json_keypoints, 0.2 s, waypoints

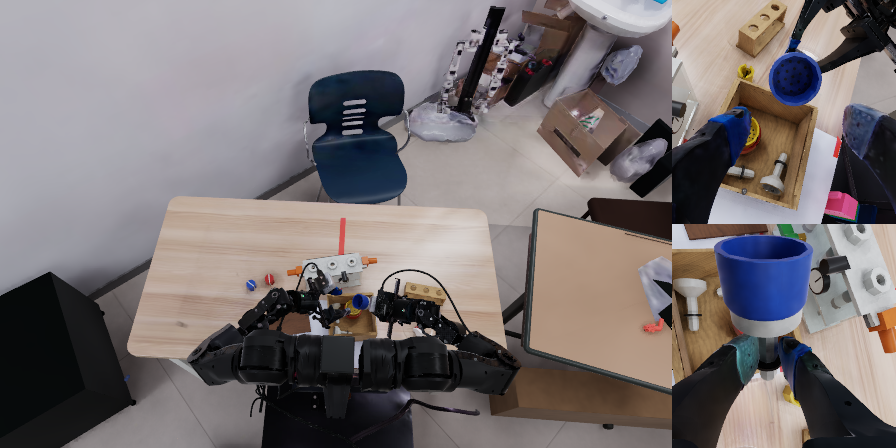R 230 -78 166, 33 68 -65, 94 -14 32, 13. L 215 2 221, 23 -85 -47, -90 -37 24, 59. Camera -176 15 1324, 50 2 -86, 4 -100 1
{"right": {"points": [190.2, -159.5, 244.7, 214.1, -75.3, 160.9, 245.1, -80.1, 171.5]}, "left": {"points": [188.1, 104.2, 276.9, 179.9, -12.9, 230.1, 250.6, 16.4, 211.0]}}

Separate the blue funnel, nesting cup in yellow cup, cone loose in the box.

{"right": {"points": [190.5, -159.2, 244.8, 220.3, -75.8, 163.3, 239.1, -78.7, 169.7]}, "left": {"points": [189.6, 94.2, 270.0, 181.9, -23.2, 224.0, 252.5, 5.9, 205.2]}}
